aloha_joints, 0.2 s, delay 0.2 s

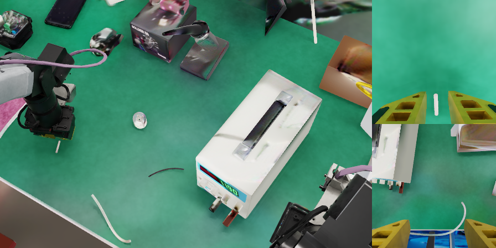R joints -12 77 98 -82 -6 -11, 283 -277 312, 49 0 -87, 0 -100 0, 52. L joints 9 109 69 -51 0 -13, 323 284 22, -1 0 -100, 38 -93 0, 20. Camera 45 -201 947, 42 23 -88, 49 -87 0
[0.161, 1.894, 1.198, -0.885, 0.002, -0.223, 0.21, -0.218, 1.351, 1.709, -1.424, -0.099, -0.190, 0.55]

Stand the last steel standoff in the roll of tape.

[0.161, 1.902, 1.195, -0.907, 0.004, -0.223, 0.22, -0.218, 1.351, 1.709, -1.424, -0.099, -0.190, 0.55]
